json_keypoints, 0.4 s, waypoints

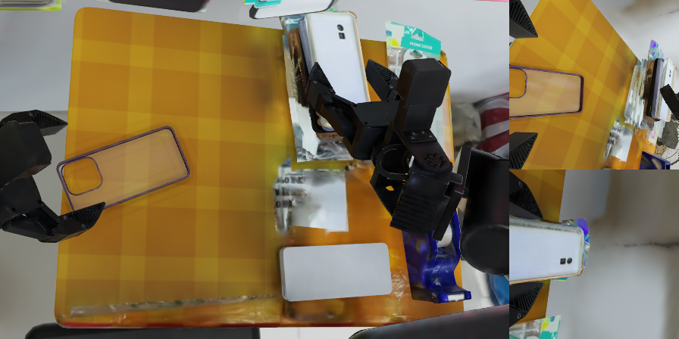R 459 -171 102, 80 7 -60, 8 -100 0, 75. L 330 168 72, 31 -70 -64, -92 -40 0, 103. Camera 154 194 903, 19 -27 -94, -6 -96 27
{"right": {"points": [363.7, -178.6, 173.9, 455.3, -123.5, 101.6, 463.2, -217.7, 101.6]}, "left": {"points": [293.1, 252.7, 148.6, 273.4, 143.7, 71.8, 386.1, 193.1, 71.3]}}

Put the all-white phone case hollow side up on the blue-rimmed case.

{"right": {"points": [363.1, -177.9, 170.7, 454.2, -111.6, 98.9, 463.2, -228.8, 98.2]}, "left": {"points": [294.3, 242.5, 139.5, 273.2, 135.1, 62.4, 383.1, 179.2, 61.9]}}
